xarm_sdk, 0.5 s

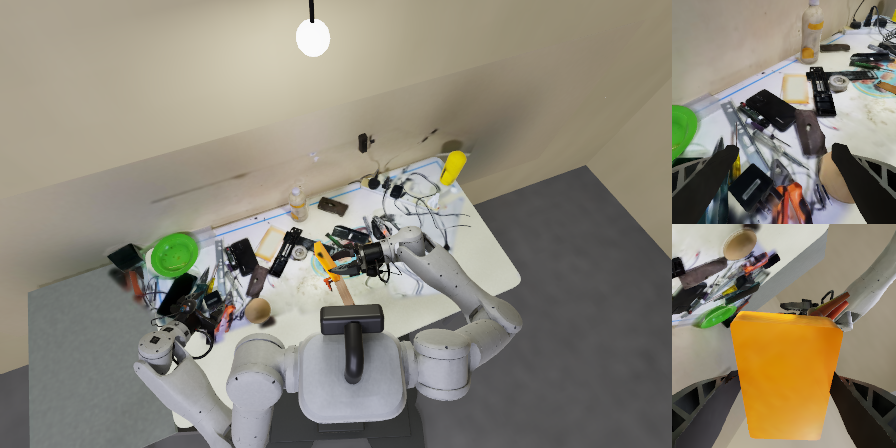R 320 35 258, -17 98 -13, -82 -7 56, 68. L 256 408 176, 76 -30 -58, -38 -93 -2, 82. Camera -109 42 1313, 48 -3 -88, -4 -100 1
right.set_servo_cartesian([319.9, 34.6, 257.7, 103.0, 54.6, -159.6])
right.set_gripper_position(701)
left.set_servo_cartesian([256.0, 408.5, 176.1, -177.9, -54.2, -24.0])
left.set_gripper_position(850)

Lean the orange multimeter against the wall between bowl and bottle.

right.set_servo_cartesian([325.7, 55.6, 275.4, 93.1, 58.0, -163.4])
right.set_gripper_position(274)
